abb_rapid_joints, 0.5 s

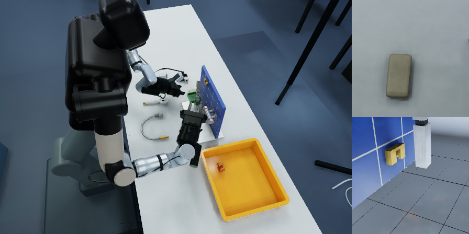R joints -14 -21 3 -92 -127 56 -15, 354 -82 248, 48 86 14, -88 48 3, 36. L joints -37 48 -70 -102 -31 68 -20, 366 202 54, 82 10 -56, 12 -99 0, 43. Camera 92 -727 1114, 15 57 -81, 97 -26 0
T_ROB_R: MoveAbsJ [-13.7,-21.2,2.5,-92.4,-126.9,56.1,-14.8], vmax, fine, tool0;
T_ROB_R: g_MoveTo 36.2;
T_ROB_L: MoveAbsJ [-37.3,48.0,-70.0,-102.2,-31.5,67.7,-19.7], vmax, fine, tool0;
T_ROB_L: g_MoveTo 43.0;

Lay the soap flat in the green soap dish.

T_ROB_R: g_MoveTo 36.5;
T_ROB_L: MoveAbsJ [-38.2,48.0,-69.6,-98.6,-31.6,64.5,-21.0], vmax, fine, tool0;
T_ROB_L: g_MoveTo 43.5;
